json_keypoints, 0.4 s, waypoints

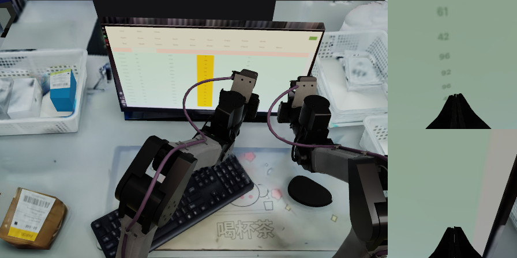R 498 -214 194, 98 -1 -21, -1 -100 0, 0. L 509 -88 226, 91 -41 -6, -41 -91 0, 0. Camera -119 77 883, 59 -2 -81, -3 -100 0
{"right": {"points": [380.8, -212.4, 219.3, 498.2, -204.1, 194.0, 497.9, -224.1, 193.9]}, "left": {"points": [400.1, -38.2, 232.5, 505.1, -96.9, 225.8, 513.3, -78.7, 225.8]}}

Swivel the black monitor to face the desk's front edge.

{"right": {"points": [382.5, -214.1, 217.9, 500.1, -205.8, 193.3, 499.8, -225.8, 193.3]}, "left": {"points": [401.6, -39.0, 232.5, 506.7, -97.5, 225.7, 514.9, -79.3, 225.7]}}
